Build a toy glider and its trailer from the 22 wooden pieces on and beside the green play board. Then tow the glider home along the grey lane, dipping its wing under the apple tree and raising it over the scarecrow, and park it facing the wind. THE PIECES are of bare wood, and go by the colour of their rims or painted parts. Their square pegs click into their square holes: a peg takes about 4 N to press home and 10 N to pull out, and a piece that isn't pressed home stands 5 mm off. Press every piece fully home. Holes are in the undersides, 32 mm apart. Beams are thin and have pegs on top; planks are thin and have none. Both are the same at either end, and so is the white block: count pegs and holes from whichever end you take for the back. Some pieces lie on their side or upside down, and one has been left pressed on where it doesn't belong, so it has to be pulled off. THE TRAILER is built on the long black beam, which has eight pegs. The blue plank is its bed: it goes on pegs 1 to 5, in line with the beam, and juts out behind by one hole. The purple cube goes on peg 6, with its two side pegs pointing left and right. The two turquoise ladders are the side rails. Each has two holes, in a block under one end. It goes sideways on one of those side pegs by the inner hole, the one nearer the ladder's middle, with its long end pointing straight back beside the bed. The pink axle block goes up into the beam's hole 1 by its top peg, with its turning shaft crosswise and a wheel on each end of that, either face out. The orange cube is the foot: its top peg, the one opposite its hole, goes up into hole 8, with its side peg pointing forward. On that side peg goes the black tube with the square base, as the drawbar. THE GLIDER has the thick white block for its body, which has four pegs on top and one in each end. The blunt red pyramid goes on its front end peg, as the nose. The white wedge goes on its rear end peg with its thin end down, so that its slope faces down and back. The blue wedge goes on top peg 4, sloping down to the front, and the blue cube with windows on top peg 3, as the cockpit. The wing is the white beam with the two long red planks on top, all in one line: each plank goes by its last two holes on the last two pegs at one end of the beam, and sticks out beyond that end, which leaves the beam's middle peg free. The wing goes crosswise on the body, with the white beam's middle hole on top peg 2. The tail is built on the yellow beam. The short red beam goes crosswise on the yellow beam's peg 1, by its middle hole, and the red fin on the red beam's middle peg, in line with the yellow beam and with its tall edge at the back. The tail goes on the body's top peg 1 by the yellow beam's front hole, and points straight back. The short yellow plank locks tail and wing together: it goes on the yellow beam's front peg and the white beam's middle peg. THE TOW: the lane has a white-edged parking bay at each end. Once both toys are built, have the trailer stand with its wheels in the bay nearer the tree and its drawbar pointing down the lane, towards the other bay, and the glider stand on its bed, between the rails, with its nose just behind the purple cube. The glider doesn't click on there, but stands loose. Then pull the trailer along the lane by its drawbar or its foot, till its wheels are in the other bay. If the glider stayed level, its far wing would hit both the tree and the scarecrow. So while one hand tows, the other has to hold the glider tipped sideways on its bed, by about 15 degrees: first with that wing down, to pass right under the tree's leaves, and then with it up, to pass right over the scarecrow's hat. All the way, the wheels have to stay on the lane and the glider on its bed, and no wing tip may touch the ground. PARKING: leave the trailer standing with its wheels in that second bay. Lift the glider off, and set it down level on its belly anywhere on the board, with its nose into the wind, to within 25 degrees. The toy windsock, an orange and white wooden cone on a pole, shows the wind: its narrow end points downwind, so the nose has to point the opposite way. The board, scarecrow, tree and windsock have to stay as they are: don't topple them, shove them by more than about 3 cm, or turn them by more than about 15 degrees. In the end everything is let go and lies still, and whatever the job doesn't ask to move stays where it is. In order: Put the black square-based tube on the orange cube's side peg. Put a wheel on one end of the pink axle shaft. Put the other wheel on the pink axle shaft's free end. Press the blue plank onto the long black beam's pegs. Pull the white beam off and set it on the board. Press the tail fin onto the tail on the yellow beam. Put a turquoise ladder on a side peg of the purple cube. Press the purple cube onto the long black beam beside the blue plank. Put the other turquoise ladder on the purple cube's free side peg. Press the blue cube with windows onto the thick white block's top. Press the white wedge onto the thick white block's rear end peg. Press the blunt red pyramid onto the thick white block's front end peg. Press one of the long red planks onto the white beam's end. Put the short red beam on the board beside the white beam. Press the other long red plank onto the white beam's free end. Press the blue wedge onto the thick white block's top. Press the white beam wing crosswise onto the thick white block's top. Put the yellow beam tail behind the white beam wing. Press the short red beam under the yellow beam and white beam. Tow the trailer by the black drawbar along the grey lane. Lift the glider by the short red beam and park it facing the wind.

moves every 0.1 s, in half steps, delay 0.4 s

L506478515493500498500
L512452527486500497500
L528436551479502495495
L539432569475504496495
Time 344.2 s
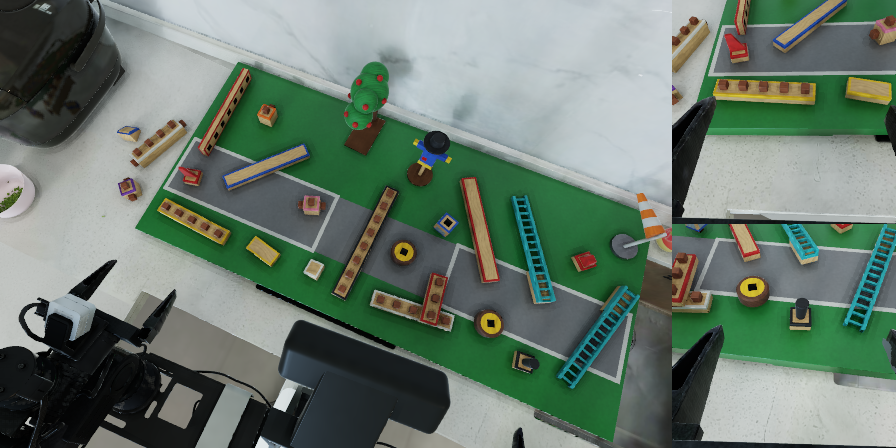C573 R577640210530540587595498469101 L425637270535534587592504461101

L546456570472504500486
L551472562477504500488
L549484556479502501494
L570490544480512499488
L561498548484502502488
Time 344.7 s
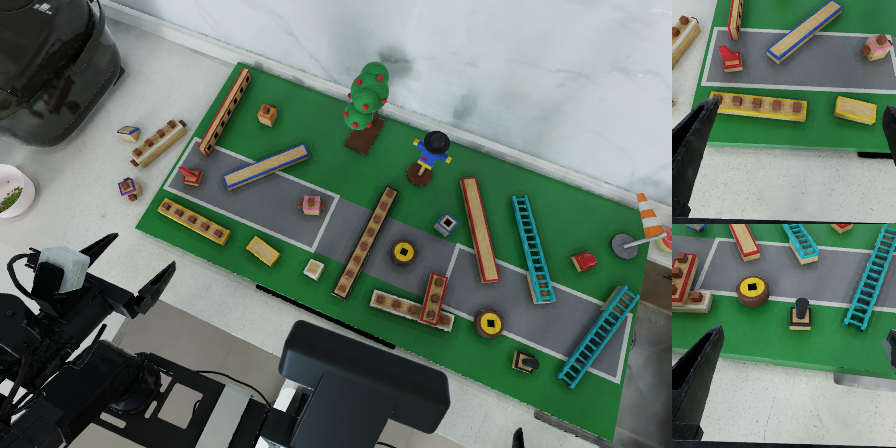C573 R577640210530540587595498469101 L432625282538547580591495460092

L566502544484506502493
L542502527490504502500
L541504525493502503488
L554506529491502504488
L571512535487504505494
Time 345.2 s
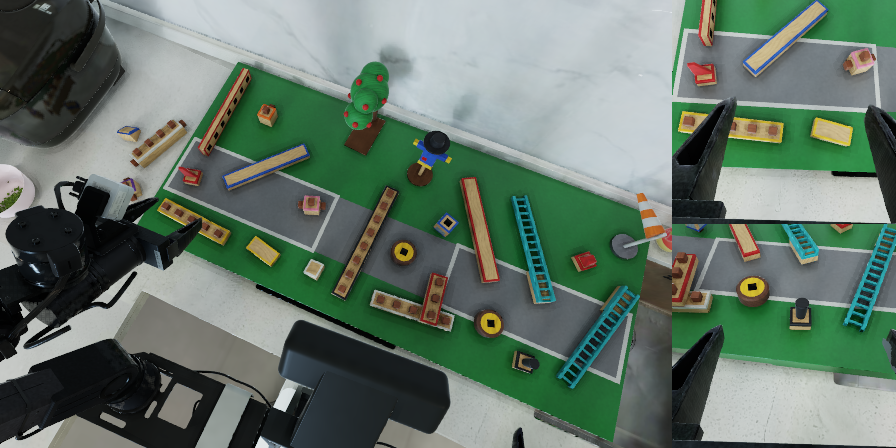C573 R577640210530540587595498469101 L445625295537561570591490461075

L544508522493504503500
L545508517494502502491
L557510521494502502491
L576518525491504504495
L547514517494502502500
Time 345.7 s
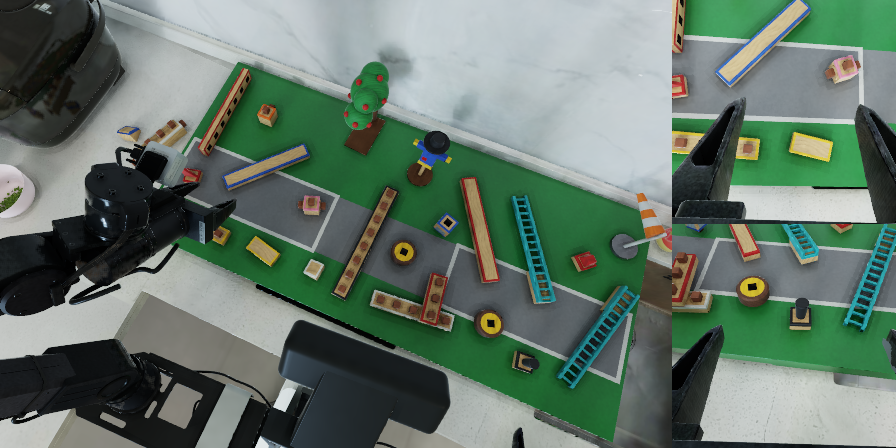C573 R577640210530540587595498469101 L456627301535568564591490460064

L545512513497504503500
L557514515497502503500
L575522517493504505500
L548516510495504504500
L546514508496502501500
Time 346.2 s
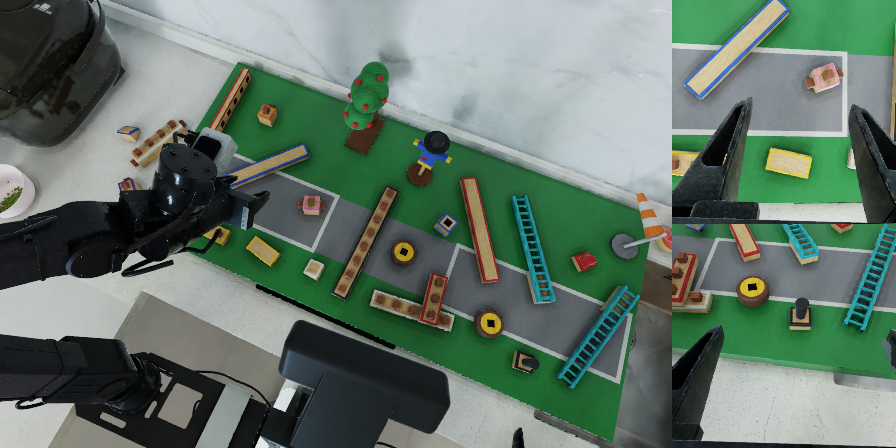C573 R577640210530540587595498469101 L469631305534572561591491460056

L557518511498500501500
L575526512497502503500
L549522505497504503500
L546518504499504503500
L555520505499502503500
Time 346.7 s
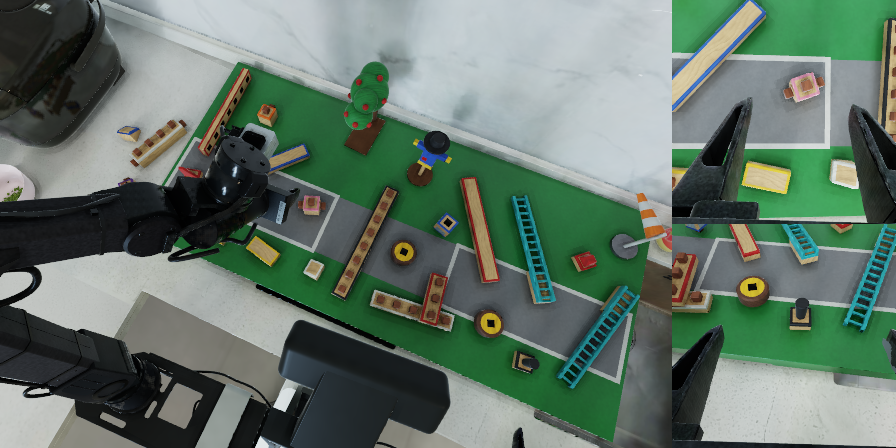C573 R578640210530540587595498469101 L481635308532575558591492459056

L572530505497502503500
L546526502
L543524501499504503500
L553526504499502503500
L569534502499502503500
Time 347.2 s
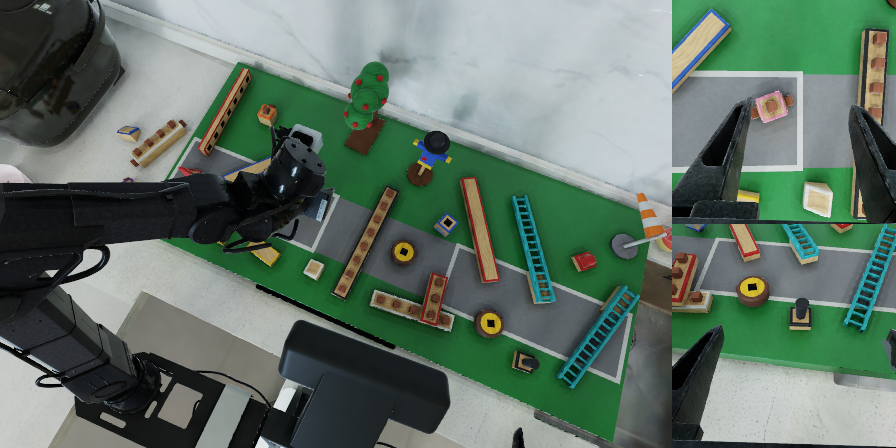C573 R578640210530540587595498469101 L495641309530577556591495458056

L544530498
L542530497499502503500
L550532503498502501500
L565540501498504501500
L540534498
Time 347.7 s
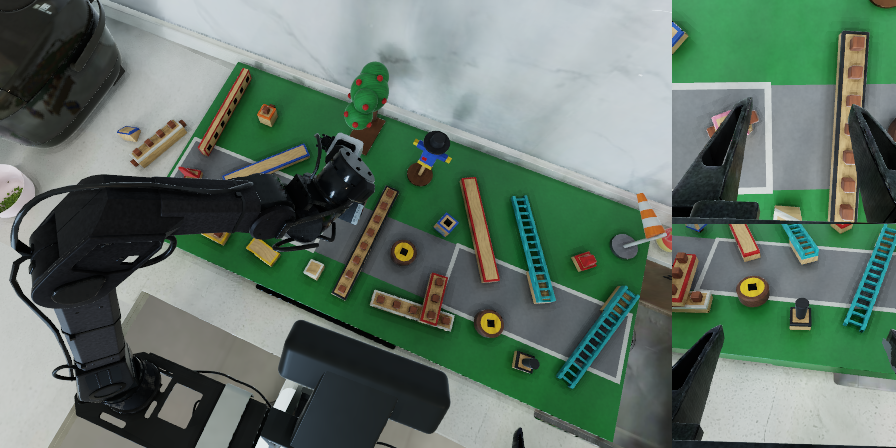C573 R578640210530540587595498469101 L506650309528580553590498456056

L535532497
L537530501500500500500
L540528504
L532534501499502503500
L522520500
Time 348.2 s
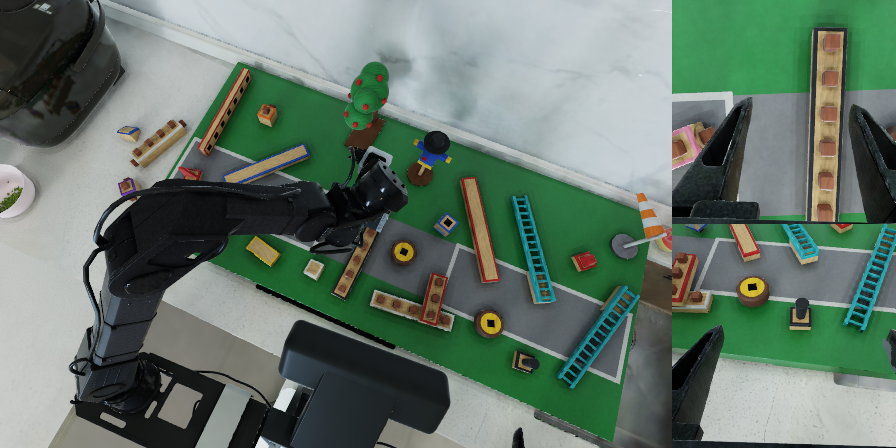C573 R578640210530540587595498469101 L516658309527581552589499455056

L518514502
L514514503
L512512504
L512512504
L510514505
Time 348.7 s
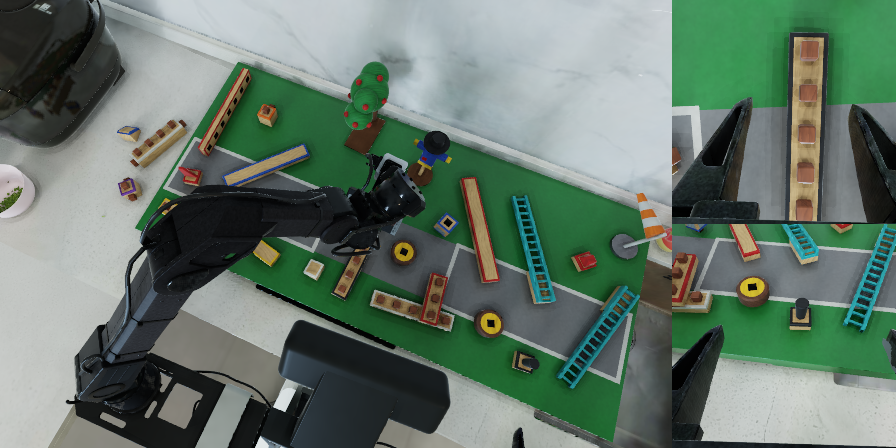C573 R578640210530540587595498469101 L522665310526581552589500455056

L510512505
L508512505
L507506506500502500500
L503502503
L503498503
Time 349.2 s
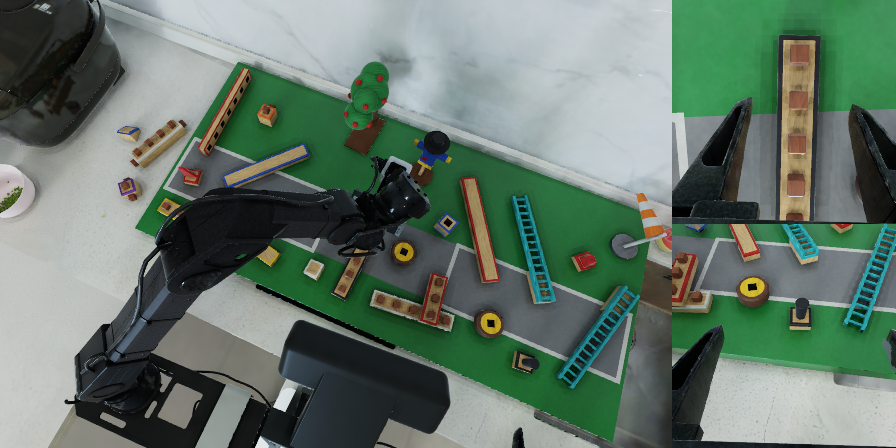C573 R578640210530540587595498469101 L524667310526581552589500455056

hold
hold
hold
hold
hold
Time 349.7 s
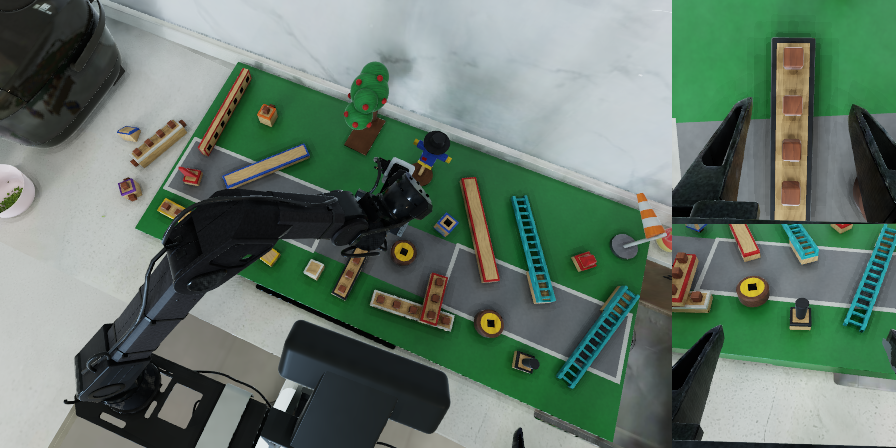C573 R578640210530540587595498469101 L526668310527581552589500454056

L504512509
L507526519
L505538526
L507540529
L507530525
L506522521
L503514514
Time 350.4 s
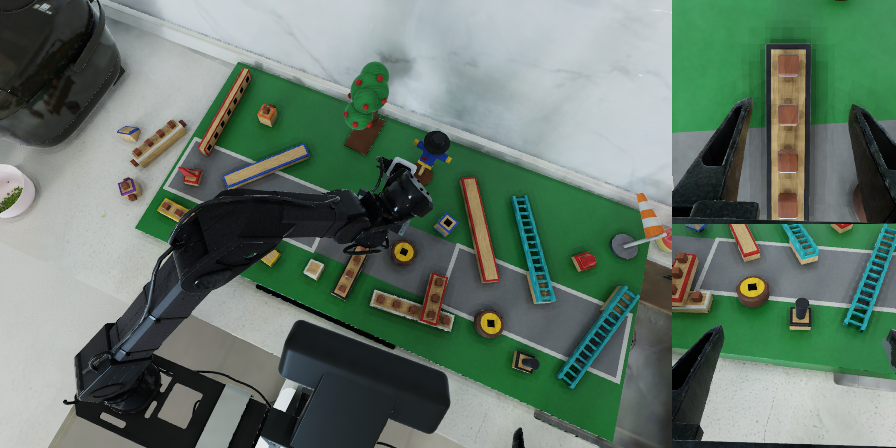C573 R578640210530540587595498469101 L527672313527581551588500453056

L502508510
L500502506502500499460
L500500504502500499460
L497500503502500499460
L497502503500500500470
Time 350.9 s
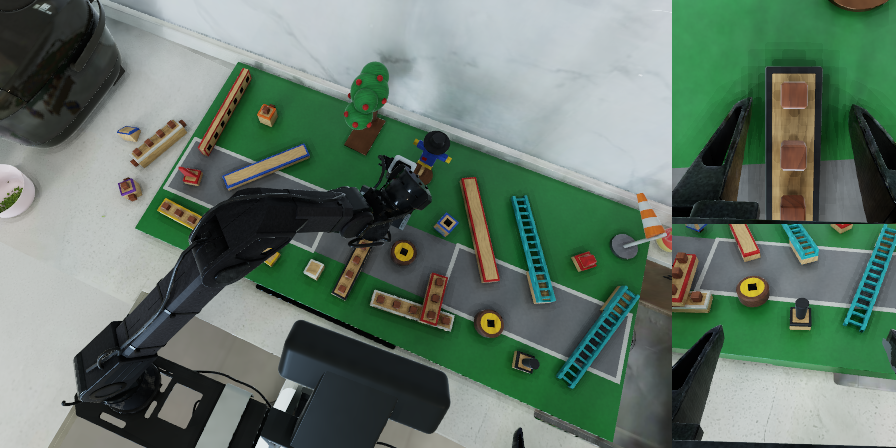C573 R578640210530540587595498469101 L528677316527582551588500453056

L497502503500500500469
L497500503500498500469
R501498504491500504500 L492472495
R503498507483500506500 L487444488
R504500509478500508500 L475428486
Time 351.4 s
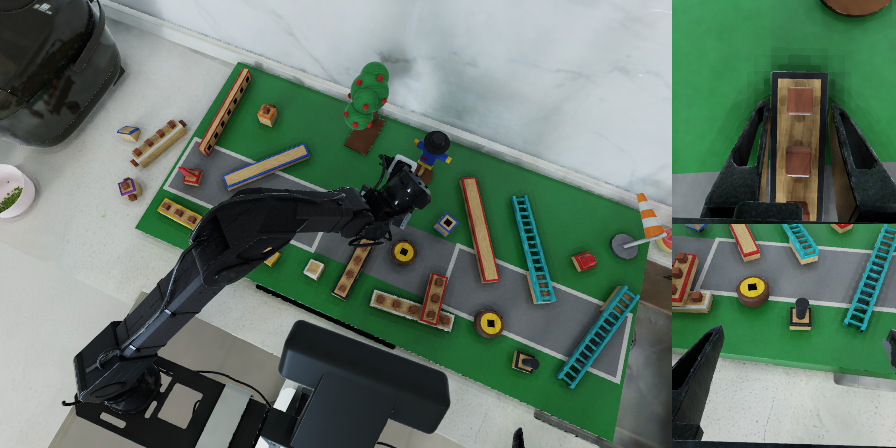C573 R578640210530540587595498469101 L529677317528581552588500453031

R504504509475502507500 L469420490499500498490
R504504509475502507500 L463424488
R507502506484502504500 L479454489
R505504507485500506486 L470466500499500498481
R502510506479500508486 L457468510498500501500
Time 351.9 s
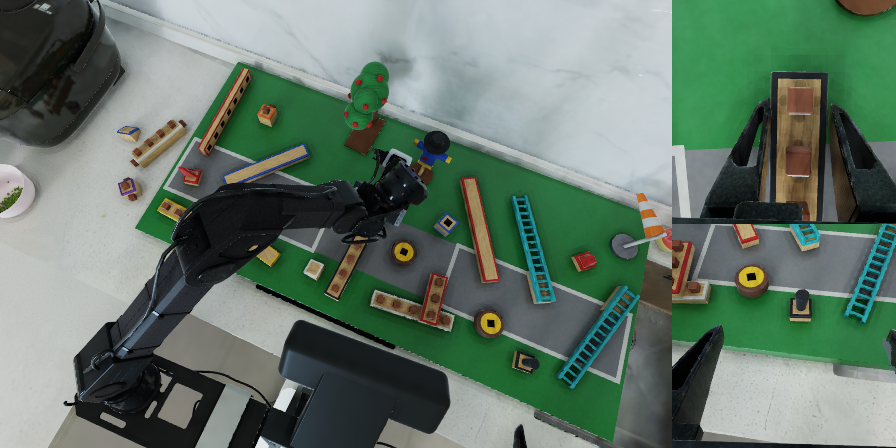C573 R578641211527554579595498469101 L522665316526582552589501454025

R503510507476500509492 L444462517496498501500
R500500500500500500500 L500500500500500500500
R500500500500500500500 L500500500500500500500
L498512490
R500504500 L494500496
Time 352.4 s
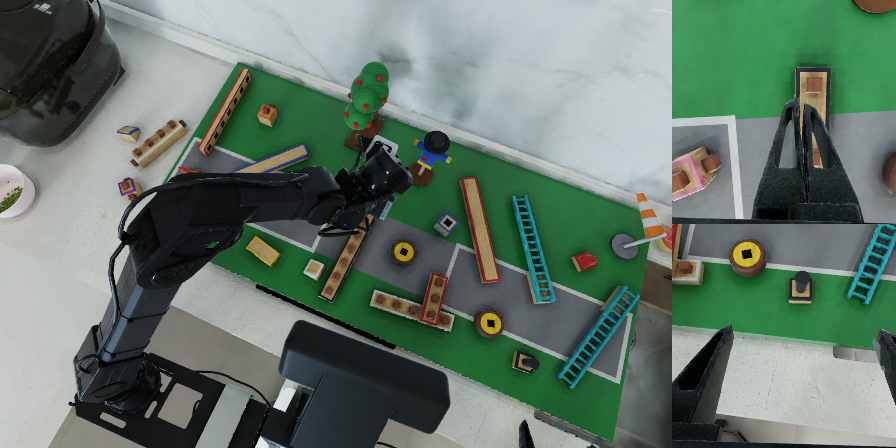C573 R579642213525566571595498468088 L514656318526582551589500455000

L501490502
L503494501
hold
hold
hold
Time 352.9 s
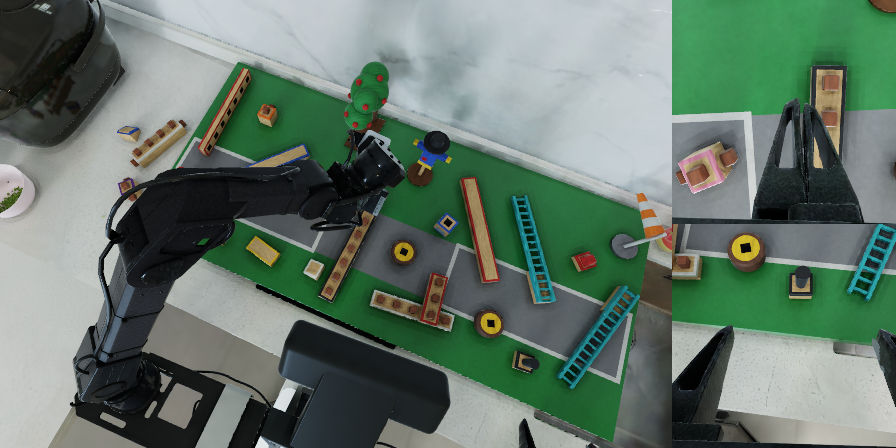C573 R579642212525566571595498468088 L514658317525583550589501454000

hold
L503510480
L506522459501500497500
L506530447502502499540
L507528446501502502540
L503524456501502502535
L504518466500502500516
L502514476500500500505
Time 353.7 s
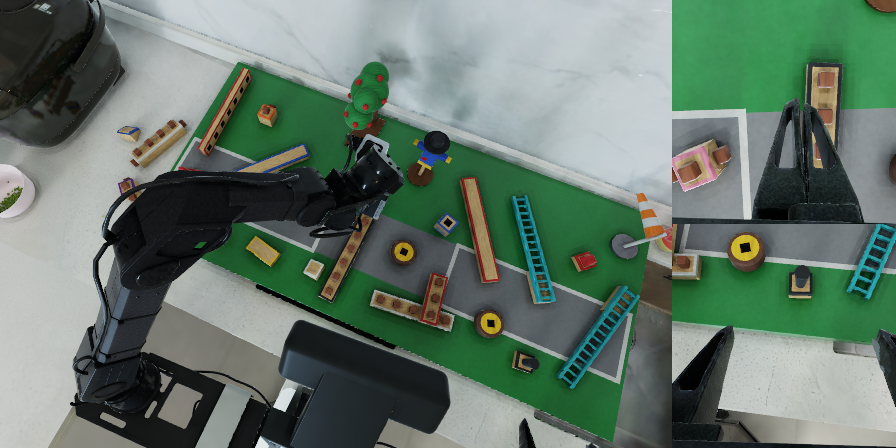C573 R579642212525567570595498468088 L514660312527582551589500455011

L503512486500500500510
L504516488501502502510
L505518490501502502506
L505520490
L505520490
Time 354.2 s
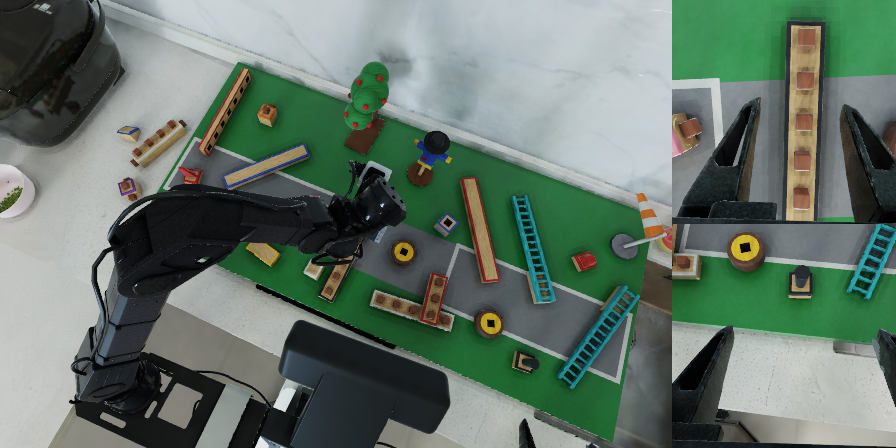C573 R579642212525567570595498468088 L515664306527581552589500454050

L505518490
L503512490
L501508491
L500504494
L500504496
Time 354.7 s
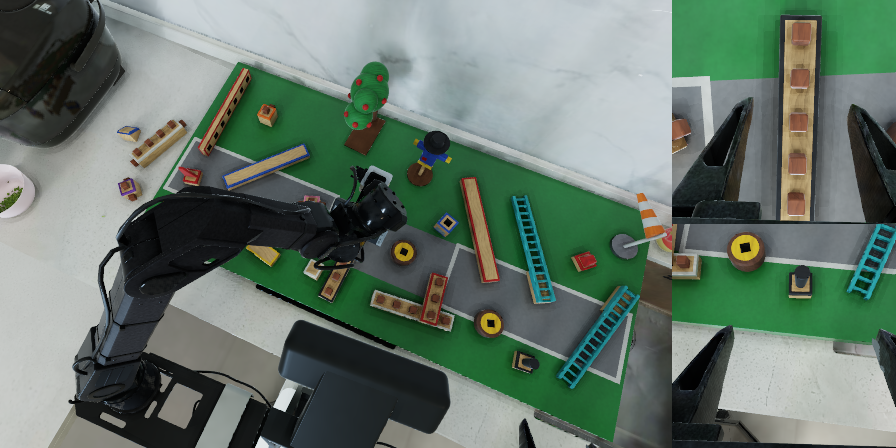C573 R579642212525567570595498468088 L516667305527581552589500454055

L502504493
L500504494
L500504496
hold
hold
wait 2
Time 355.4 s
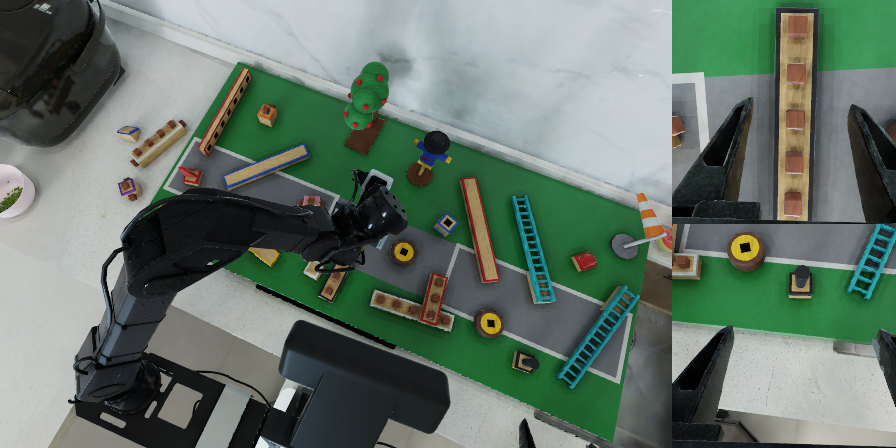C573 R579642212525567570595498468088 L516668304527581552589500454055

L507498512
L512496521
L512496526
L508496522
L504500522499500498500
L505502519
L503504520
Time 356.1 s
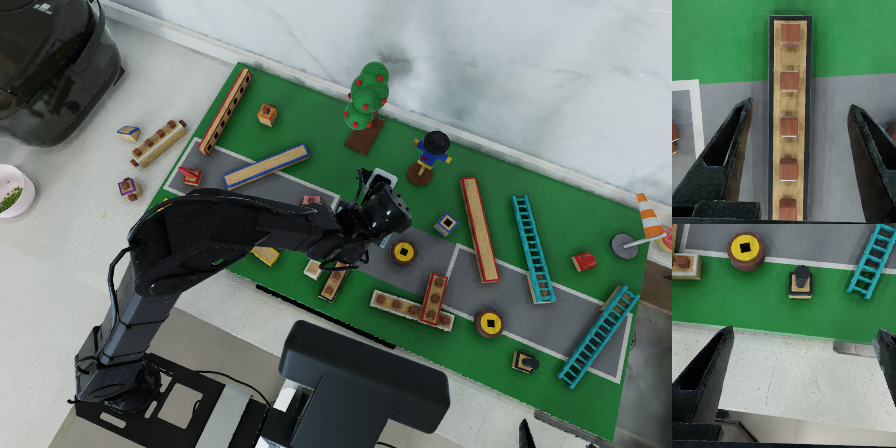C573 R579642212525567570595498468088 L519667306527581552588500453055

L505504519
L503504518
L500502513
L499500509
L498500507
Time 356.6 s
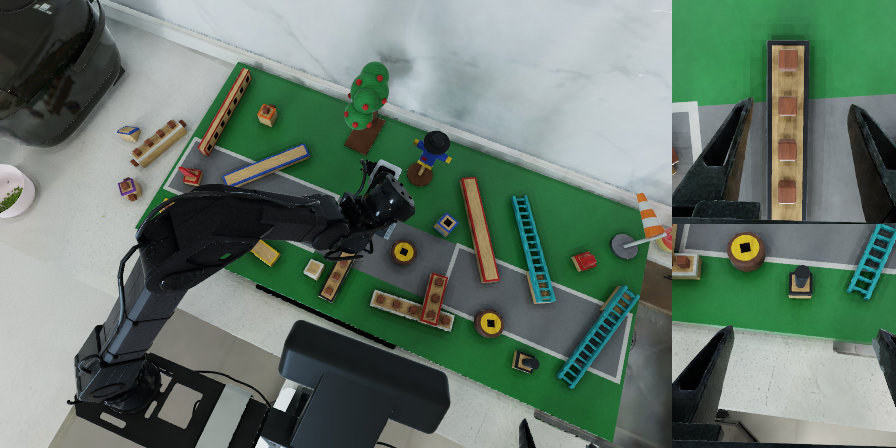C573 R579642212525567570595498468088 L520668310528581552588499453055

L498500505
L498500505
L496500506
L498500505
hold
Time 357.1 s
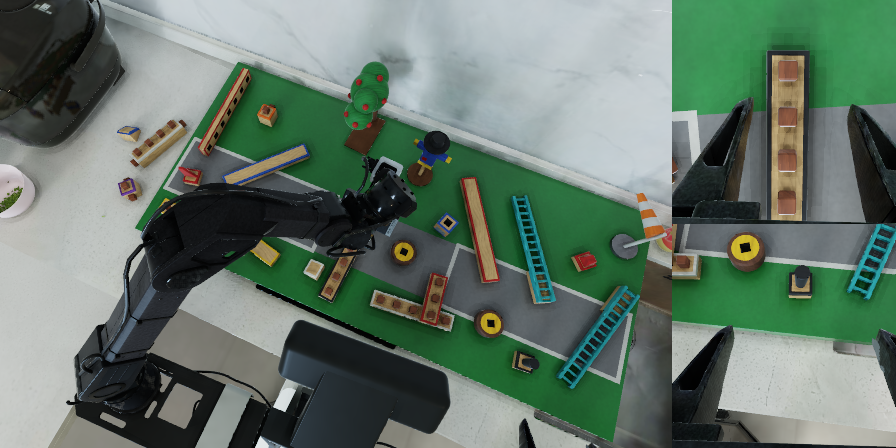C573 R579642212525567570595498468088 L521668311528581552588499453055

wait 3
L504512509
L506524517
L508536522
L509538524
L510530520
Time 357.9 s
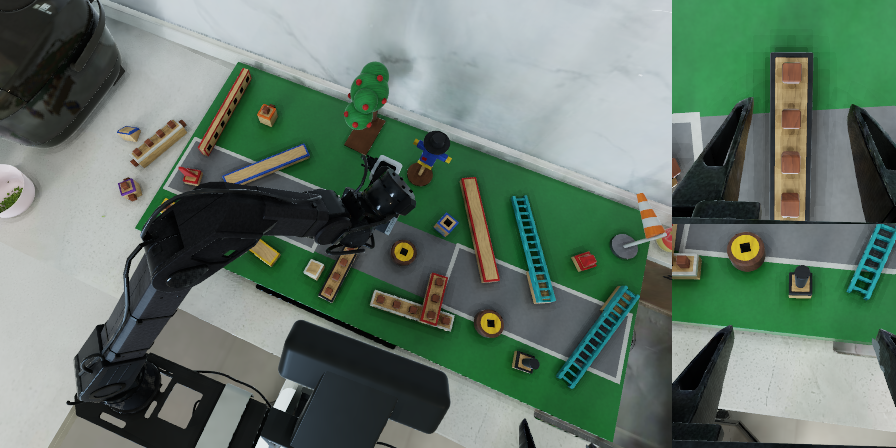C573 R579642212525567570595498468088 L521668312528581551588499453055

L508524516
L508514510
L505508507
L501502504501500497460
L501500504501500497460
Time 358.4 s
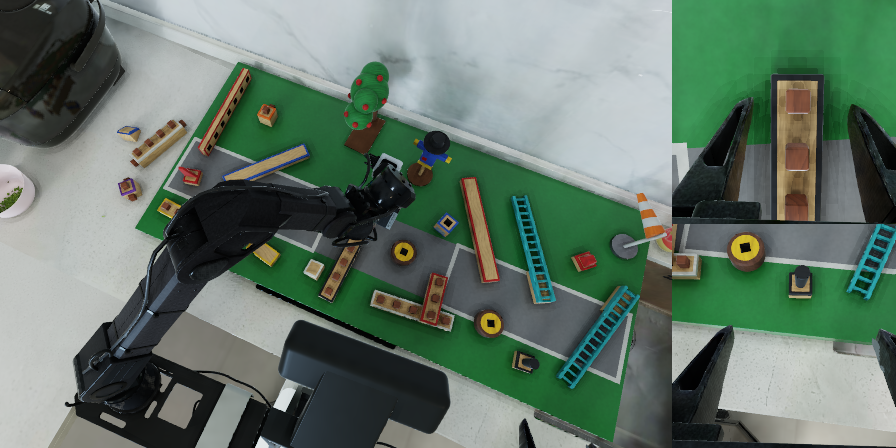C573 R579642212525567570595498468088 L522676316527581551588500453055

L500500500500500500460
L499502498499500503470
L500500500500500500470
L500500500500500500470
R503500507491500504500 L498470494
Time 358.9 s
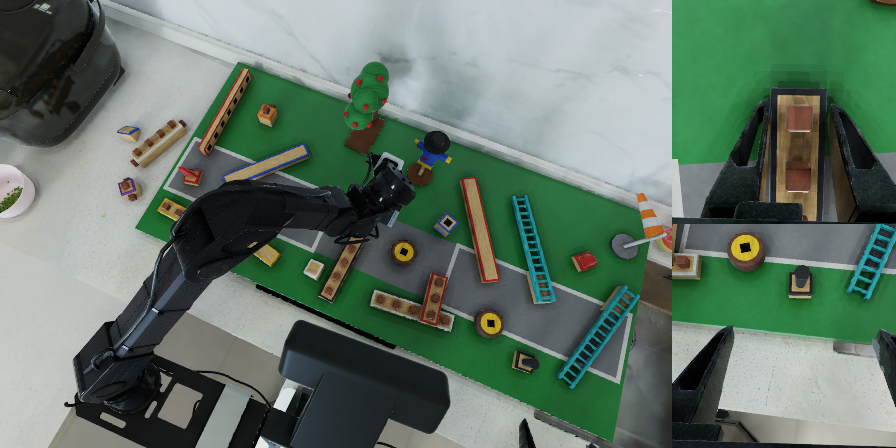C573 R579642212525567570595498468088 L523677317529581552588499453031

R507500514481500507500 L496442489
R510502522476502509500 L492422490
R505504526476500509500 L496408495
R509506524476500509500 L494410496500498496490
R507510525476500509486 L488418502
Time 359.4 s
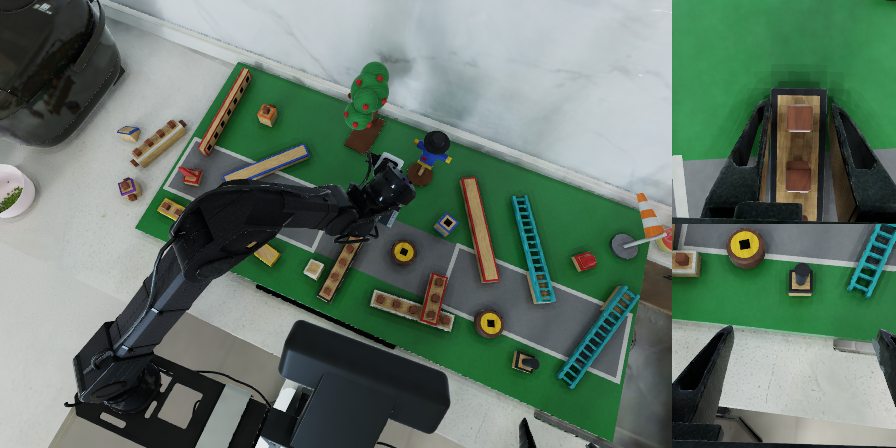C573 R580642213525571566594497467088 L521675317525583550588501453031

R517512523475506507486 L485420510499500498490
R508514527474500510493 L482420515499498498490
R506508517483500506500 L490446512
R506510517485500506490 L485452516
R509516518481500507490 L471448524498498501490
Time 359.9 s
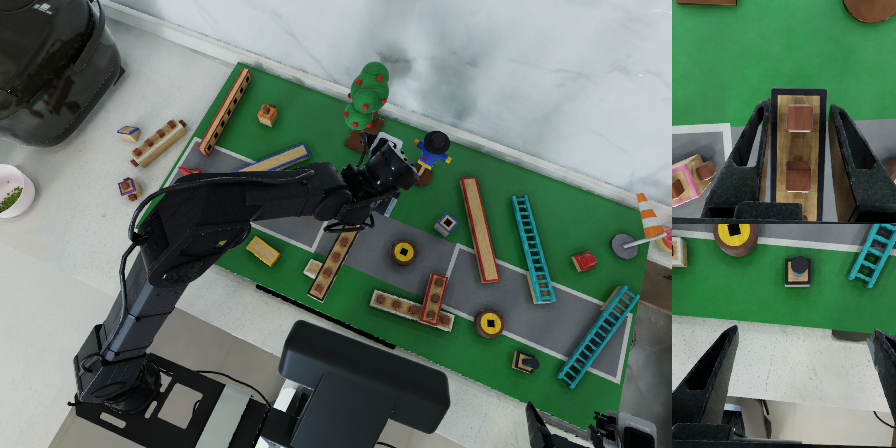C573 R582644219518585549595498468075 L518656317526583550588500453031

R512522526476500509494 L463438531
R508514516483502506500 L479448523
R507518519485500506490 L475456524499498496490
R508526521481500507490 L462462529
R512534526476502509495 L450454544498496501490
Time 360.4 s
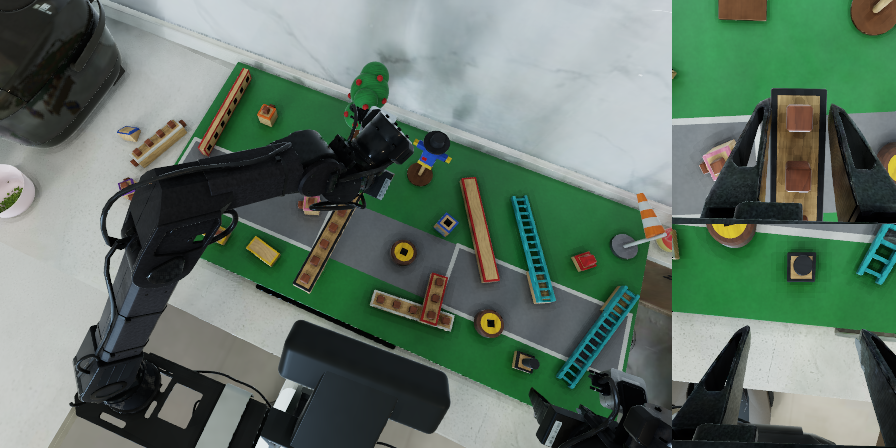C573 R584647224513593533595499468066 L512644321524584549589501454031

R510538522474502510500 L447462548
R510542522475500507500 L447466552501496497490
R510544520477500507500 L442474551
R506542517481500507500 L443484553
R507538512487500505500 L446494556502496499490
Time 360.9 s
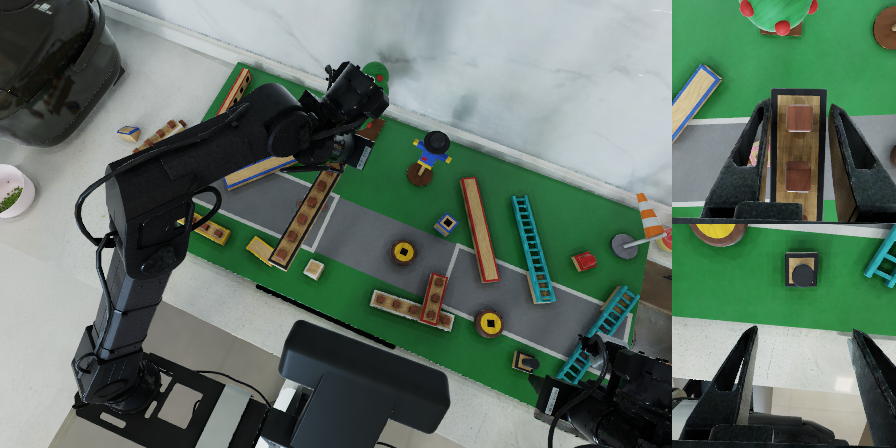C573 R586654229507598517595499468056 L503634329525584547589499455031

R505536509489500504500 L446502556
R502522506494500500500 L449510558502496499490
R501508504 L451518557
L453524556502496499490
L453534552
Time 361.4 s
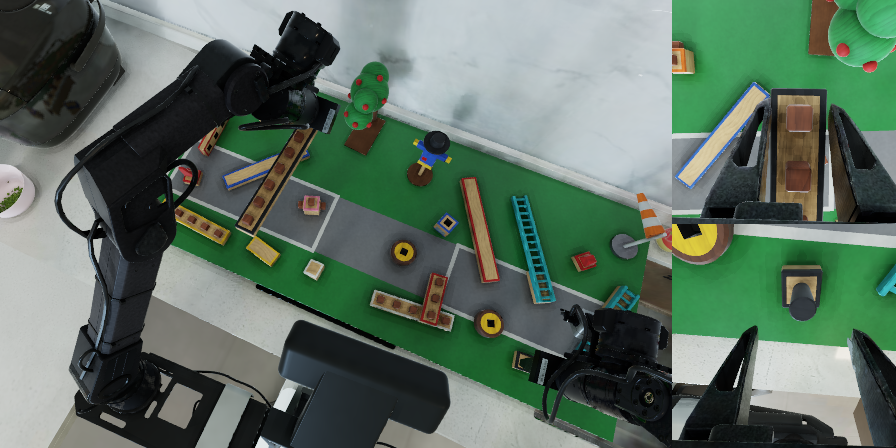C573 R587664233501600502595499468056 L490631342525584548590499456031

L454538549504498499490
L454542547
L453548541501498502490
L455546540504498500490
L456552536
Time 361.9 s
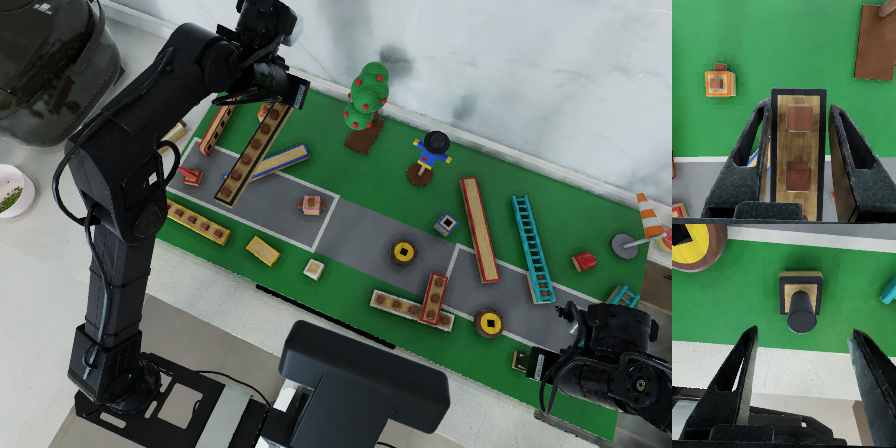C573 R588665233501600501595499467056 L479638355525583550590498457031

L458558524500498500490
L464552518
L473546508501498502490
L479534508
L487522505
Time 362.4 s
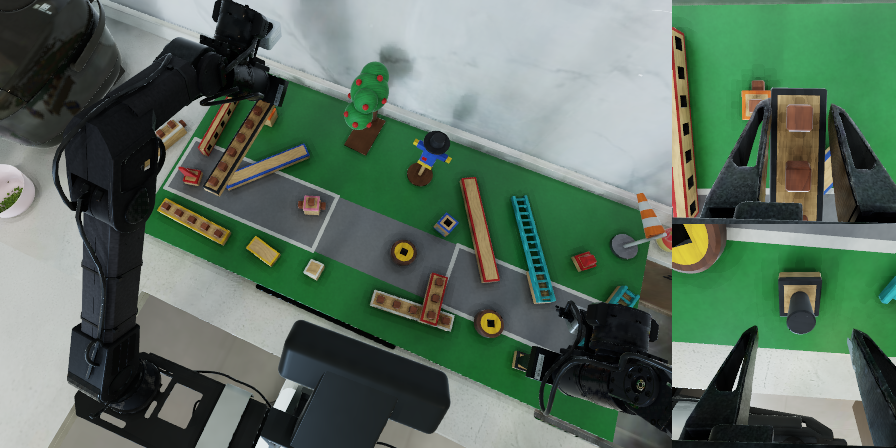C573 R588665233502600501595499467056 L468651365525582552591499458031

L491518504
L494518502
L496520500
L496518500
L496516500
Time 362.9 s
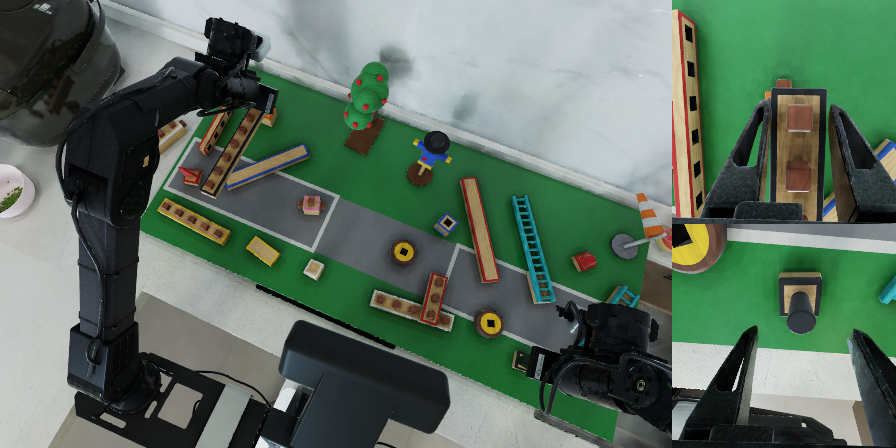C573 R588665233502600501595499467056 L464658366524582553591500459031

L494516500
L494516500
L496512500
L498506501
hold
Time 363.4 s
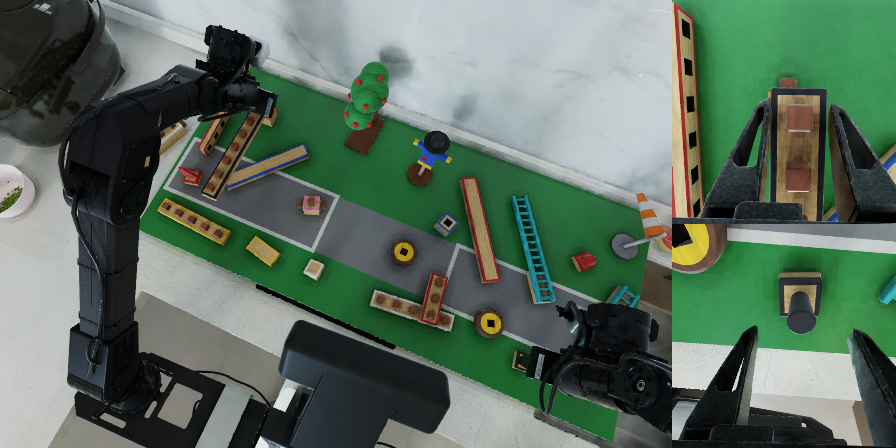C573 R588665233502600501595499467056 L463661367524581553591500459031

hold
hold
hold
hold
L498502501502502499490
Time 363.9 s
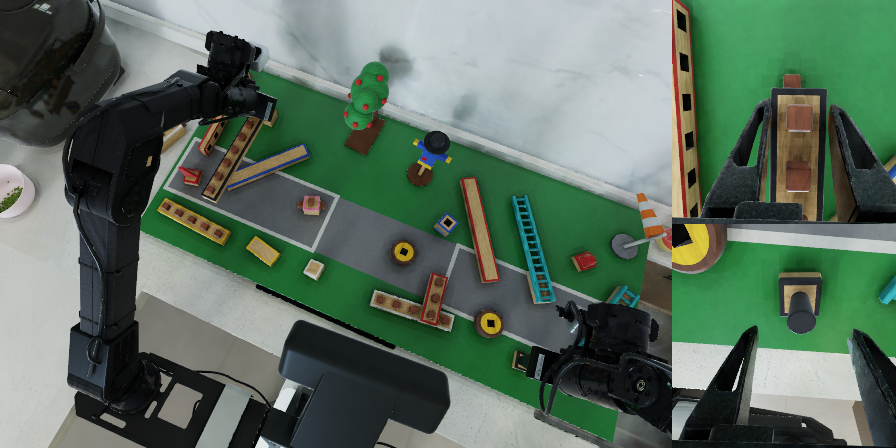C573 R588665233502600501595499467056 L463664366524582552591500459031

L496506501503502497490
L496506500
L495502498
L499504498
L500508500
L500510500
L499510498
